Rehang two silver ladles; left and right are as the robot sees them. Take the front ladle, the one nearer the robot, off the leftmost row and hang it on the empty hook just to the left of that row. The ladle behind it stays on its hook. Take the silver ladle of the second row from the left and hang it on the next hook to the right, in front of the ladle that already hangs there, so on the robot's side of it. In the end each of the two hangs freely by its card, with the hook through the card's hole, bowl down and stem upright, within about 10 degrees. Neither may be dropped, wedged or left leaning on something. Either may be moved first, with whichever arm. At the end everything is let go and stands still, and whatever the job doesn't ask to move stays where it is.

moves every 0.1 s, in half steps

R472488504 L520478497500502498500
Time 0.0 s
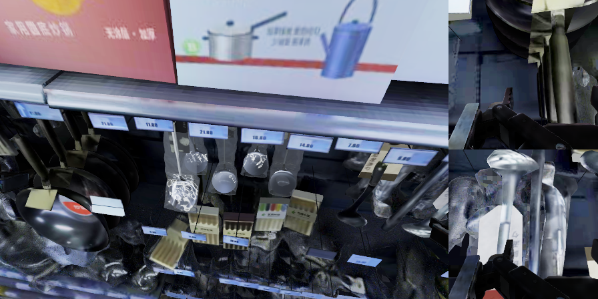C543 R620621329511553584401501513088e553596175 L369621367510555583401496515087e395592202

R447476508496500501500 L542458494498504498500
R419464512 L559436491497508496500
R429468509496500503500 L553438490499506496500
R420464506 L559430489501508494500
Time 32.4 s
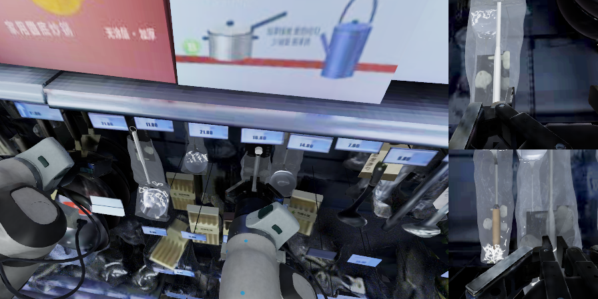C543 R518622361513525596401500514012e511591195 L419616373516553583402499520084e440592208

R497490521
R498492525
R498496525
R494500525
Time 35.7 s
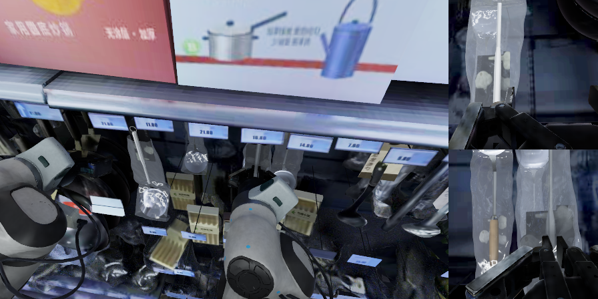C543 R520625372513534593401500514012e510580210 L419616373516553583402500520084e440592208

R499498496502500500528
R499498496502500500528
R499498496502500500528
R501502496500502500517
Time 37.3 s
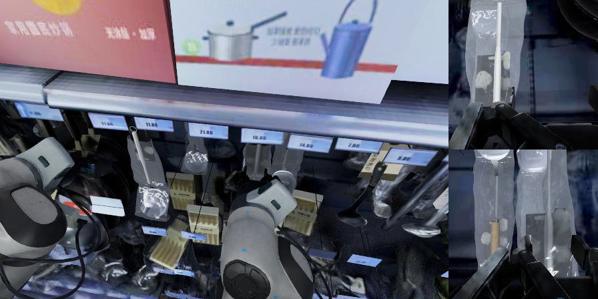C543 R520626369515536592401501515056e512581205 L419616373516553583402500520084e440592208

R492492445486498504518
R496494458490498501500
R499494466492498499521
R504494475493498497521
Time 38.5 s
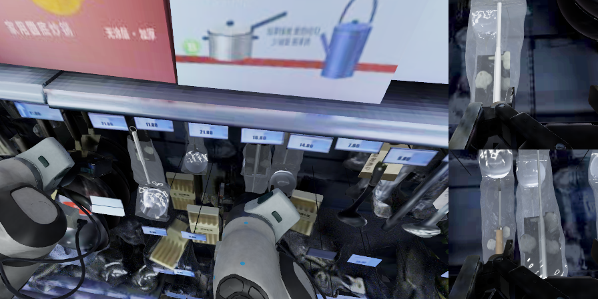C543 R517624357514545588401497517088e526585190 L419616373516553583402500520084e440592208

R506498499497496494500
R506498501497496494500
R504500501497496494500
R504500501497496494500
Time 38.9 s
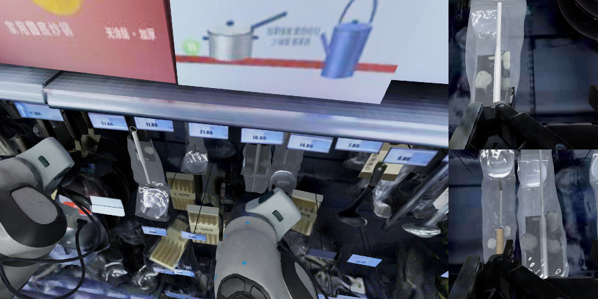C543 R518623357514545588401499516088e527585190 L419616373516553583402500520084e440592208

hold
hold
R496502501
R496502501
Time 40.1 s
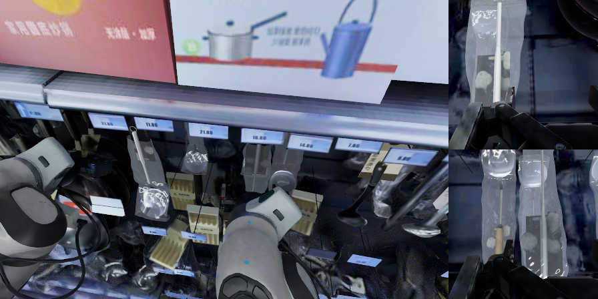C543 R518623357514545588401501515088e527585190 L419616373516553583402500520084e440592208

hold
hold
hold
hold
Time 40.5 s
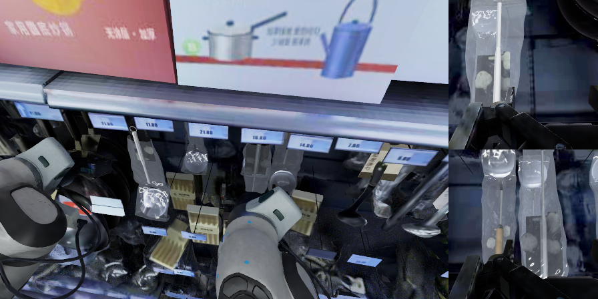C543 R518623357514545588401501515088e527585190 L419616373516553583402500520084e440592208

done
